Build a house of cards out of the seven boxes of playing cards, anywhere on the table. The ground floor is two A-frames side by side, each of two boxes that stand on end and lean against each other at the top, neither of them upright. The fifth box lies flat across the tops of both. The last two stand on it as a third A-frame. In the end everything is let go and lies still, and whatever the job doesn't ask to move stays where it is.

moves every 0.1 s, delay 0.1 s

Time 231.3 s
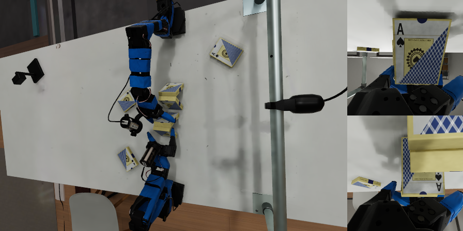C611 R429650230491575435401497511085 L440647228507544589600503491084

R500486502 L503492492
R500477501 L502491487
R506475503499498500500 L499490486498500501500
R512477504500496500500 L497491486496499501500
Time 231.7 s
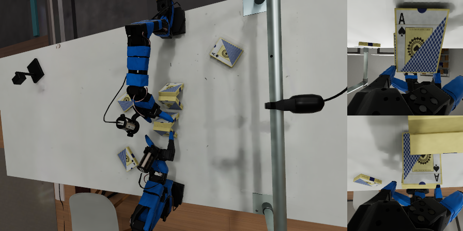C611 R429645232491576436401497511085 L440643225507543590600503491084

R528483508501491500500 L486493490491495503500
R541489511501486500500 L477496494486491505500
R551495518502482500500 L466497498481487506500
R553503524504481500500 L460498499478485505500
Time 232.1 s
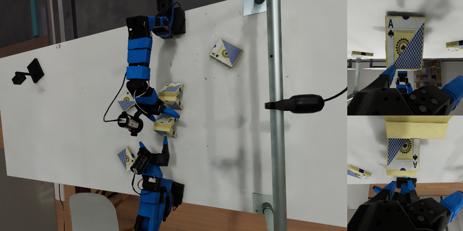C611 R439638235499577436400497498085 L433642221497559581600506500084

R554506529504479501500 L458501495476484502500
R551507531504479501500 L458500492476485500500
R547510535503479501500 L459503488476486497500
R544511538503478501500 L461505486477487495500
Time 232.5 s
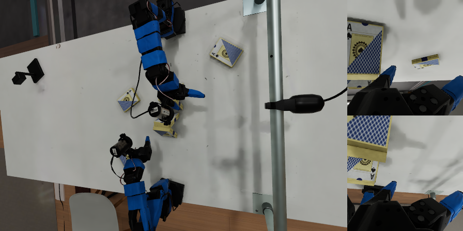C611 R460641247515581443404497471085 L415643218480583553597511520084

R539513542504478502500 L464509483479487493500
R536511543503478502500 L465511481481488491500
R531515545503478502500 L467513478481489489500
R527517546502478502500 L468512475483489487500
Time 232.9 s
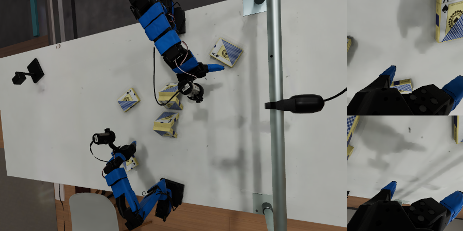C611 R475646263528584454417497444085 L399647210484597520593508535084

R520522548503478503500 L472513475485489487500
R517523547502478503500 L475513475488490487500
R511524538502482502500 L483513480492493489500
R507523530501486502500 L488513485494495492500
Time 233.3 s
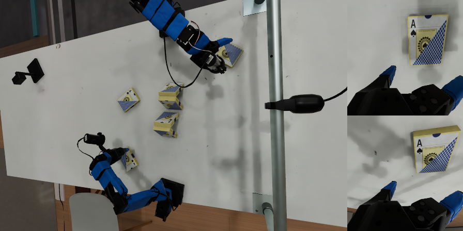C611 R483654281537586466436497423085 L388654200501600499587499549084

R503517518501492502500 L495510493497499495500
R501512509501495502500 L499508497
R500507504 L500503500
R500504504
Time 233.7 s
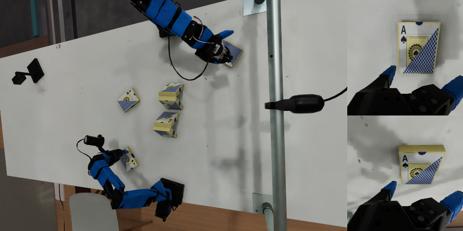C611 R485659286540586469444496417085 L386657197507600495585496552084

R500502503
R500502502
R500502502
R500502502
R500502502
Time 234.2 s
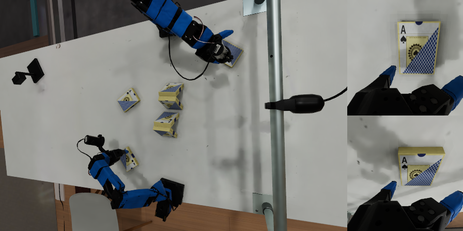C611 R485659287540587470445496417085 L386657197507600495585496552084

hold
hold
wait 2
R500502501
R500504501
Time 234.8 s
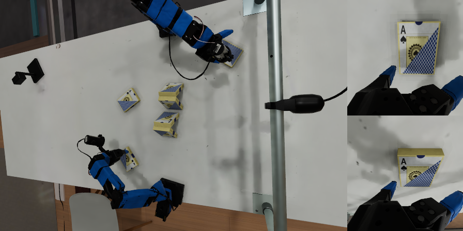C611 R485660287539587470445496416085 L386657197507600495586496552084

R500507500
R500509500
R499511501500499501500
R500511502500498501500
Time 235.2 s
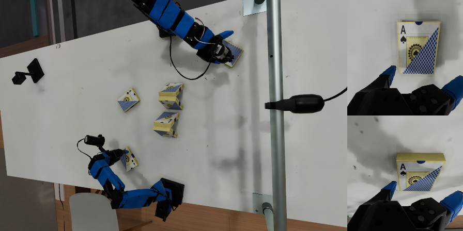C611 R485663287540587470446496416085 L386657197507600495586496552084

R500510504500498500500
R500509504500498500500
R500506503
R499505502
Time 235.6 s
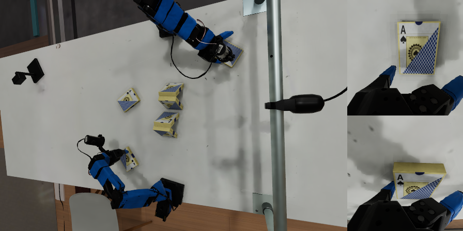C611 R485667288540587471448496415085 L386657197507600495586496552084

R498506503
R498506503
R497506504
R495507504
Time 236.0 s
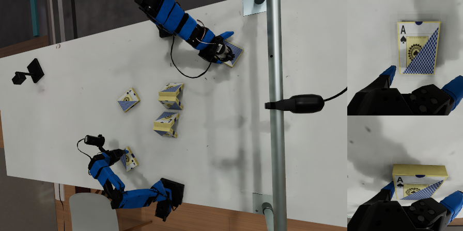C611 R486667288543585469448495415085 L386657197507600495586496552084

R495507504502499503500
R495506504502499503500
R495506504502500503460
R495506504502500503460
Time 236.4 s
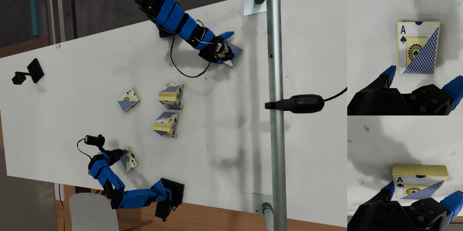C611 R486667288544584468448495414080 L386657197507600495586496552084

R495505504502500503460
R495506504503500504460
R496505503502500503460
R496504503502500503460
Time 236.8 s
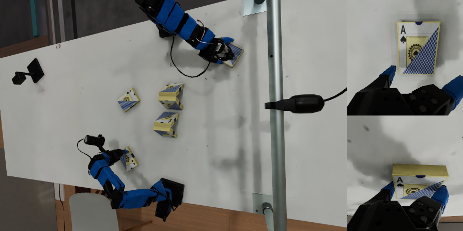C611 R486667288545584468449495414067 L386657197507600495586496552084

R496504503
R497503502
R497503502
R498503502
R498502502
R498502501
R499502501
R499501501
R498501501
